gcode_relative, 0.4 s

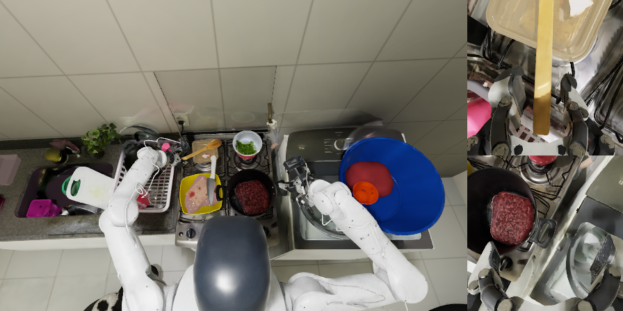R 429 -258 288, 59 31 -74, 47 -88 0, 119. L 636 239 74, 40 -51 -76, -85 -52 -10, 43. Camera 69 -21 1201, 46 0 -89, -1 -100 -1

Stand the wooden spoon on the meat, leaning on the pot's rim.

T1 G91 G1 X0.0 Y0.0 Z0.0 A0.0 B0.0 C0.0 S120.2
T2 G91 G1 X0.2 Y1.6 Z-0.7 A-0.1 B0.1 C0.0 S0.0
